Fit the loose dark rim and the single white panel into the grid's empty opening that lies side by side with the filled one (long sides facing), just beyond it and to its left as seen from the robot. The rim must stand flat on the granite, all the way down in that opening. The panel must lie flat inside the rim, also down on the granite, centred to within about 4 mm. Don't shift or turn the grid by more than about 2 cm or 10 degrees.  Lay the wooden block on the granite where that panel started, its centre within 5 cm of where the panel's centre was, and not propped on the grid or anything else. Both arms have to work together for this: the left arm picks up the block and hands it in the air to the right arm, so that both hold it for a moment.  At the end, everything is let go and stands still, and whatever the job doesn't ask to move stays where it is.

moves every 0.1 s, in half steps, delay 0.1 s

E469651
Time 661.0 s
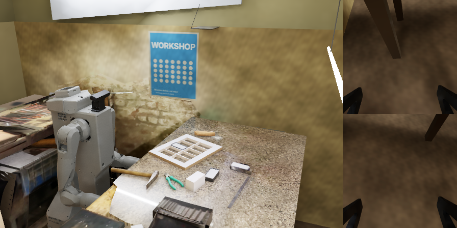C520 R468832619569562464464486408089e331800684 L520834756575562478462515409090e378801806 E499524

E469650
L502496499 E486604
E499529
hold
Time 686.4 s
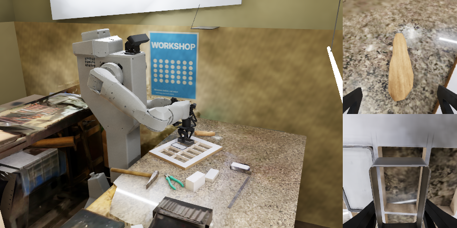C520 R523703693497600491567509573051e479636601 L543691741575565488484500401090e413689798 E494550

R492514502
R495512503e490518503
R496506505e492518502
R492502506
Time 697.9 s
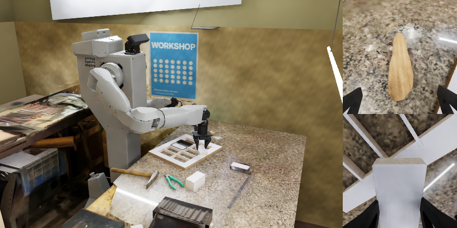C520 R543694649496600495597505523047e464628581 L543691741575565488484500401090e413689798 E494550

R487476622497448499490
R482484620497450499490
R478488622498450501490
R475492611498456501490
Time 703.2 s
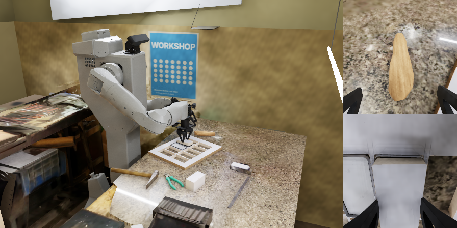C520 R522704695500599490567507574047e478639602 L543691741575565488484500401090e413689798 E494550

R496508502
R496506502
R496506502
R495506503
R495504503
R493504504
R491504505
R491504505
R491506505
R491508505
R491510505
R491510505
R491510505
R491508505
R491508505
R491508505
R491508505
R491508505
R491508505
R491506505
R490502507
R489502510
R488500511
R489500508
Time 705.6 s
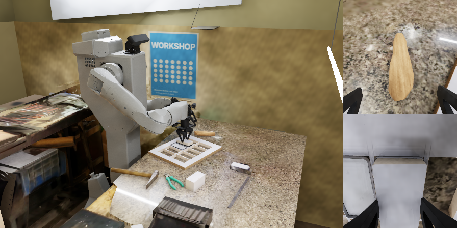C520 R521704696501599490568507573047e478639602 L543691741575565488484500401090e413689798 E494550

R492498506
R494498505
R493502504
R495502503
R495502503
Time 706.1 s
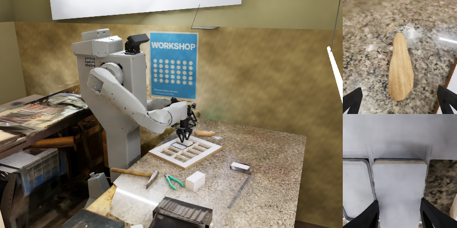C520 R521705696501599490568507573047e478639603 L543691741575565488484500401090e413689798 E494550

R495500503
R495500503
R495498503
R496498502
R496498502
R498498501
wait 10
R501498497506500499490
R503498496511500499490
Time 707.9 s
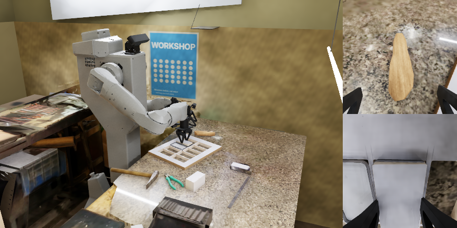C520 R521706696500600490567507574047e477640602 L543691741575565488484500401090e413689798 E494550

R504500495514500497490
R508502489512502498490
R508500489505502497514
R509500491501502497508
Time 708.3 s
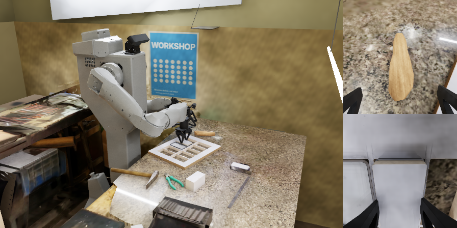C520 R520706696500600500567500574048e474642599 L543691741575565488484500401090e413689798 E494550

R506498495499502498506e493508499
R507498496e493508499
R505500497
R506502495
